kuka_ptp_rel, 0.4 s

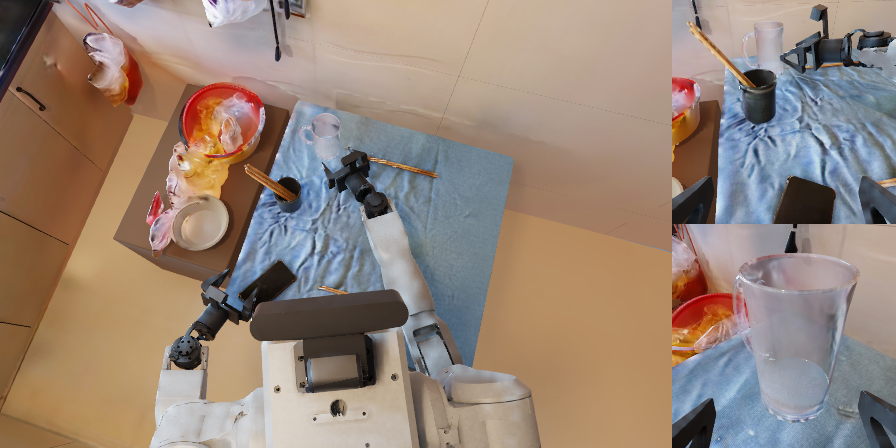R joints -7 -3 12 78 -1 -7 15, 697 -57 94, 88 43 -22, 44 -90 -1, 90. L joints -47 20 11 -130 14 8 31, 332 219 196, 78 -56 -28, -59 -81 0, 88. Camera 78 -6 1330, 32 -2 -95, -10 -99 -1

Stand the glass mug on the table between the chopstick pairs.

R: PTP_REL {A1 -0.44, A2 0.21, A3 0.14, A4 -0.79, A5 0.02, A6 0.22, A7 -0.44}
R: GRIP(90.0)
L: GRIP(89.9)
